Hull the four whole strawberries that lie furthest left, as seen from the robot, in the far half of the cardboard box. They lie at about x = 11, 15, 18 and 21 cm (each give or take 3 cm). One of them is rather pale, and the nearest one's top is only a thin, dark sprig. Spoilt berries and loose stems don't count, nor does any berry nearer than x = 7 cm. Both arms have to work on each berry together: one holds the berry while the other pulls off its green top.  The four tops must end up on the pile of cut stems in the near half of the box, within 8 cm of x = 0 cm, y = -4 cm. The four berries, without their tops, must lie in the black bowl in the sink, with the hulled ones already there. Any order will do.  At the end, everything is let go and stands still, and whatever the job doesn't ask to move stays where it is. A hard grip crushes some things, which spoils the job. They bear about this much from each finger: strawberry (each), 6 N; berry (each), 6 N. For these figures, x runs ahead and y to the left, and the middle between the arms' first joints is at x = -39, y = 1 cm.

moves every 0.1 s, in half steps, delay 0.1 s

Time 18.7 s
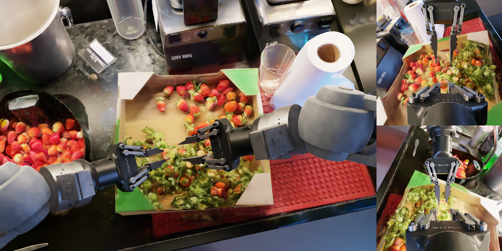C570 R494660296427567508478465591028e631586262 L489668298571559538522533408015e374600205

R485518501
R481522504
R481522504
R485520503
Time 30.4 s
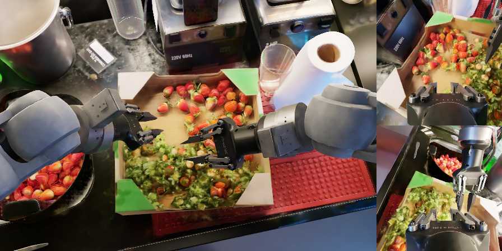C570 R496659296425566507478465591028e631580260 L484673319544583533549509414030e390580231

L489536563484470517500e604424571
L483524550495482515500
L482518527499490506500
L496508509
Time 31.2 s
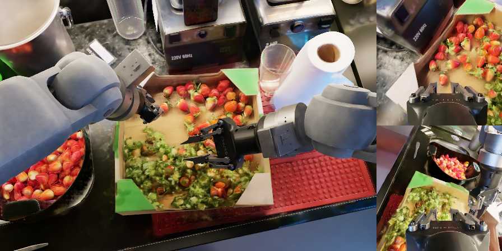C570 R496659295425566507477465591028e631580260 L482679330527591531564507424030e408570245

hold
L501508504497498497500
L503518507493496496500
L506530509493496494500e533492519
L508538512493496494500e542488523
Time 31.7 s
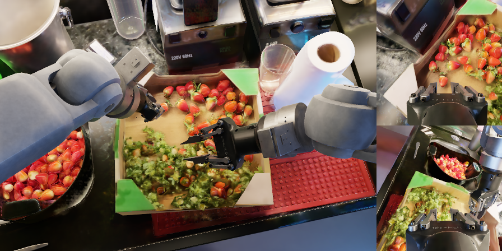C570 R496659295425566507477465591028e631580260 L483681331530591529565503424030e409571247

L503538513
L503532515496498499500
L505522507497498497481e532490515
L501510506500498500481e533476509
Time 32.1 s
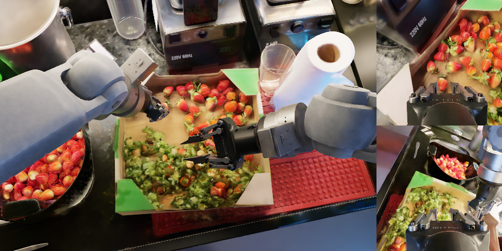C570 R496659295425566507477465591028e631580260 L485688333532591526567498425028e415571251

L495502505502500502486
L498500502500500500495
hold
hold
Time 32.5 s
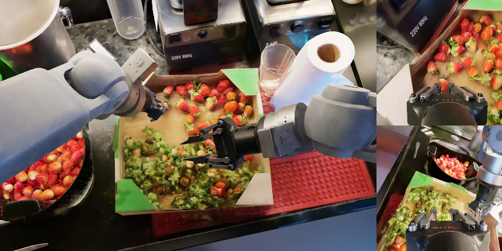C570 R496659295425566507477465591028e631580260 L485689333531591526567499426014e419568251

hold
L497492497
L493482494
L490464481503506497500e495460476
R500500500500500502500 L488454469505510495500e485448464
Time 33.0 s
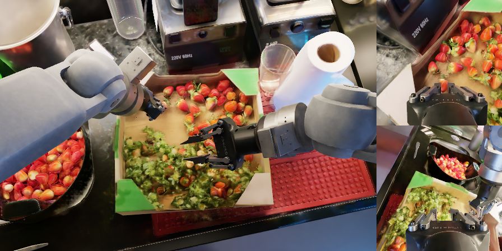C570 R496659295425566507477465591028e631580260 L485686333532591527566499425014e417566249

R500502500499498504500 L493446445515524485500
R502502502499498506500 L502444423525536477500
R505504505499500506500 L511456392537546469500
R505504503496498507500 L529460373547556461500
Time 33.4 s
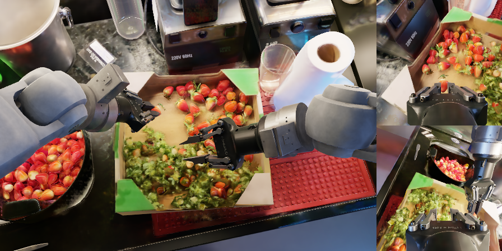C570 R495659295423564506477464591028e632581260 L483674323549581534550506414014e405560237

R505504503496498507500 L531476374544548464500
R507506506498498508500 L529482394543536470500
R505506503499498506500 L526486424531524478500e444552445
R505506503497500503500 L515498448517512485500e463544463
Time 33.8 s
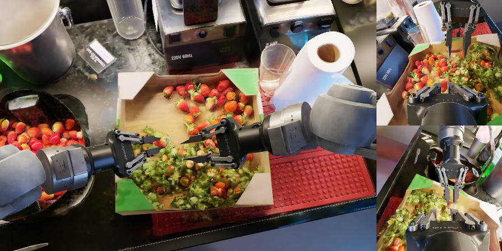C570 R496659296420560504477464591028e633583259 L488668302575555537524529407014e387568219

L510494480510506492500
L506498491
hold
hold
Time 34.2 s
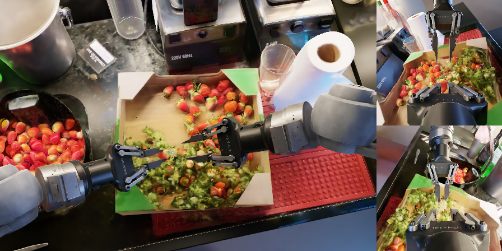C570 R496660296419559503478465591028e633584259 L490668298579549537522533408014e383573215

hold
hold
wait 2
R494504499
R490510500
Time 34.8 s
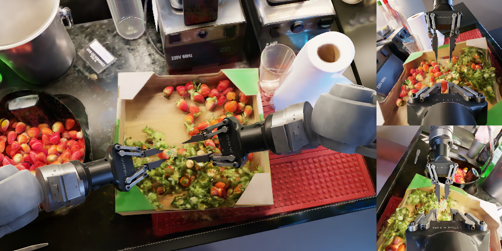C570 R496660296419559503478465591028e633584259 L490668298579548537522533408014e383573215

R479516502
R473520502
R473520500
R475516501
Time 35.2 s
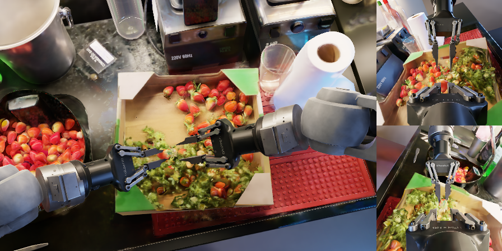C570 R493663296419559503478465591028e630584262 L490668298579548537522533408014e383573215

R482508500502498500482
R488504499502498500482
R493500503502500500487
R497500497
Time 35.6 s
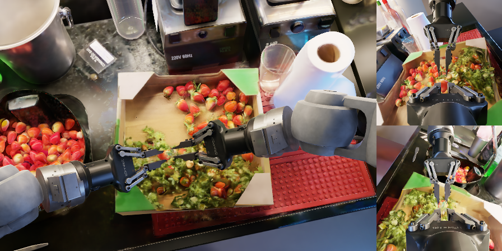C570 R490665297419559503478465591012e627583265 L490668298580549536522533408014e383573215

R497498495
R497500495
R497500495
R497500495
R497500495
R497500495
R499498496
R498498498
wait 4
R500500498498500500511
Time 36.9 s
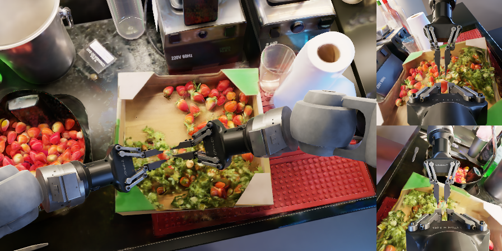C570 R490665297419559504478464591011e627583266 L490668298580549536522533408014e383573215

R500500498498500500511
R500500500500500500508
R501500504
R501500504
